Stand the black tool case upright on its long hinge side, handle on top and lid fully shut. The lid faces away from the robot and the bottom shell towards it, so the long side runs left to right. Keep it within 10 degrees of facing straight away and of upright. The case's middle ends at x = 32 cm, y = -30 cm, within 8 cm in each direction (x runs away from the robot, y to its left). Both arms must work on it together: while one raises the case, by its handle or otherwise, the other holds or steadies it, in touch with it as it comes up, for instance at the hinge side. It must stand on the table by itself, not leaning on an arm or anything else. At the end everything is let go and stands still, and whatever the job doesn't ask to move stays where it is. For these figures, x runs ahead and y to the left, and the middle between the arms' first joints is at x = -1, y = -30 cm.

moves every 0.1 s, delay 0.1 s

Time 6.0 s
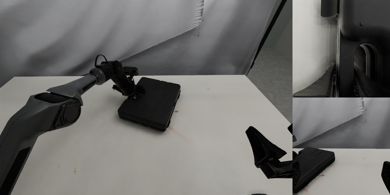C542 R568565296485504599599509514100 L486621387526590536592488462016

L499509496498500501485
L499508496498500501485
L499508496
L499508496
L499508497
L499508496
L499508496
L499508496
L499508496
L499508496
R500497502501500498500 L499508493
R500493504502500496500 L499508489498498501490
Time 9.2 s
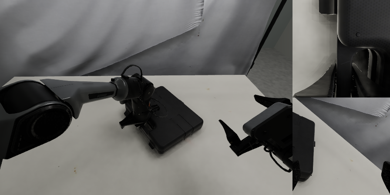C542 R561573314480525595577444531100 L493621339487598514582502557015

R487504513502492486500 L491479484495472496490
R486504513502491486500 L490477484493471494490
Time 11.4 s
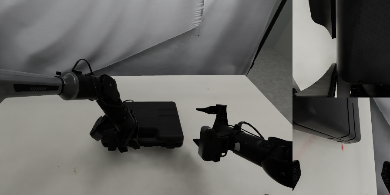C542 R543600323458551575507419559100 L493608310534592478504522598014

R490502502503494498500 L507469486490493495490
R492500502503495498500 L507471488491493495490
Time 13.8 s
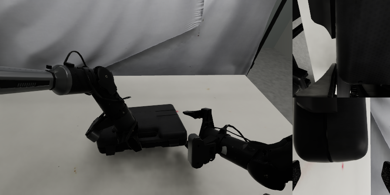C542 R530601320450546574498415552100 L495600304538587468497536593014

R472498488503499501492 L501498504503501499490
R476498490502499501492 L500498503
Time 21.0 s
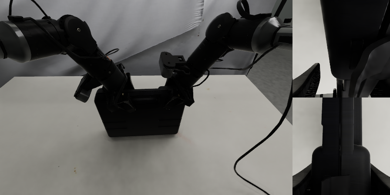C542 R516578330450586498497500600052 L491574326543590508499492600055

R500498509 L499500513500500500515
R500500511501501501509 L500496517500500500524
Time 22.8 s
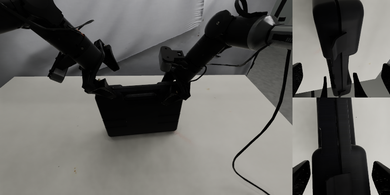C542 R515577336448585503501497600078 L479560333543588521496479598098

R500500499500500500505 L495488500505501499500
R499500500500500500512 L497489500505501499500
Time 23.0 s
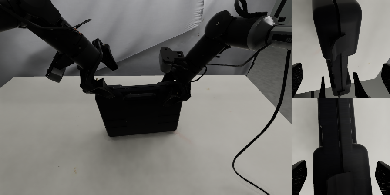C542 R516577336448586503500497600084 L478559333543588522496478597098

R499500500500500500512 L499491500504501499500
R499499500500500501506 L500491501504501499500
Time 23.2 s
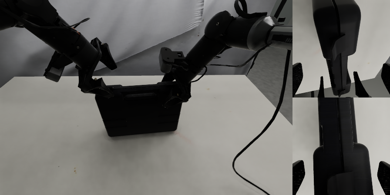C542 R516577336448586503500497600093 L478559332543588522496478597098

L500491501504500499500
L500491501504500499500
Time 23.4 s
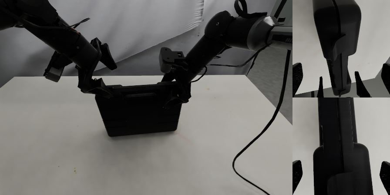C542 R516577336448586503500497600096 L477558332543588522497477597098

L500492502503500499500
L500495502
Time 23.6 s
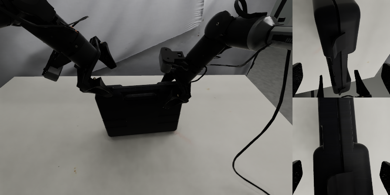C542 R516577336448586503500497600096 L477557332543587523497476597098

L500497502
L500497502
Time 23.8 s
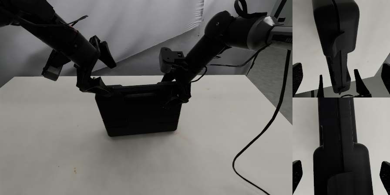C542 R516577336448586503500497600096 L477557332543587523497476597098

L500497502
L500498501
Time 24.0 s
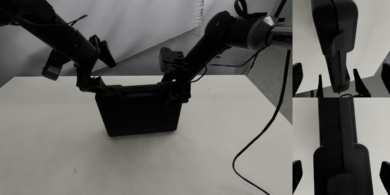C542 R516577336448585502500497600096 L477557332544587524497475597098

hold
hold
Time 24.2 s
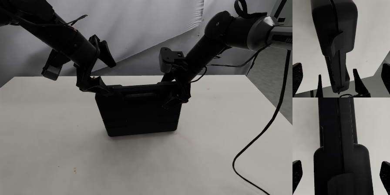C542 R515577336448585502500497600096 L477557332544587524497475597098

hold
hold
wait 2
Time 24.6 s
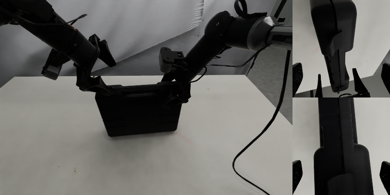C542 R515577336448585502500497600096 L477557333544587524497475597098

hold
R501495500502501500500
R501489500504502500500
R503476499507504501500
R506464500509505502500
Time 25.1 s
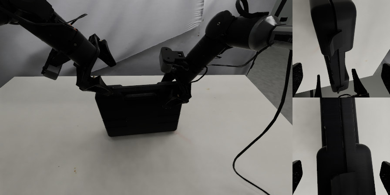C542 R516575335447585504501496600096 L477557333544587524497475597098

R514458501511506502500
R522458501513505501500
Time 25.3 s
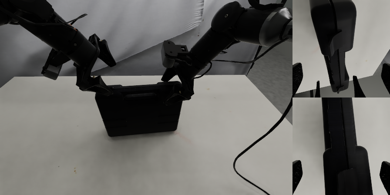C542 R516569334446584509503491600096 L477557333544587524497475597098

R530463501514504500500
R535469501514503499500
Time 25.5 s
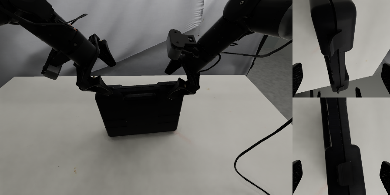C542 R519563334445582514505486599096 L477557333544587524497475597098

R530479501511502498500
R524485502509501498500
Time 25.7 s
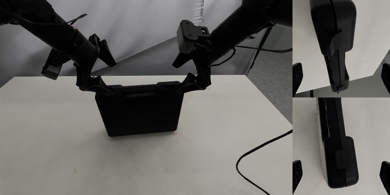C542 R526558334445581522507478597096 L477557333544587524497475597098

R514492502506501498500
R508496502504501498500
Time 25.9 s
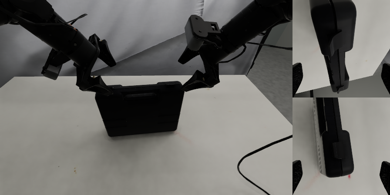C542 R528556334446580524506475597096 L477557333544587524497475597098

R504498502
R503498503
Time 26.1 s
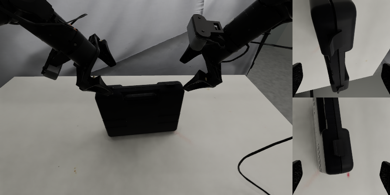C542 R528556334446580524506475597096 L477557333544587524497475597098

R503498503
R503498503
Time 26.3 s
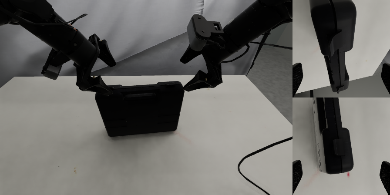C542 R528556334446581525506475597096 L477557333544587524497475597098

R503498503
R502498502
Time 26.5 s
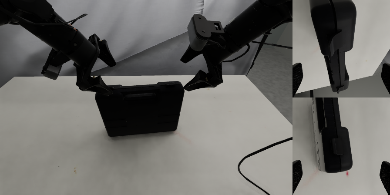C542 R529556334447581526507473596096 L477557333544587524497475597098

hold
hold
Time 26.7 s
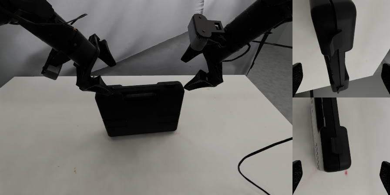C542 R529556334447581526507473596096 L477557333544587524497475597098

hold
hold
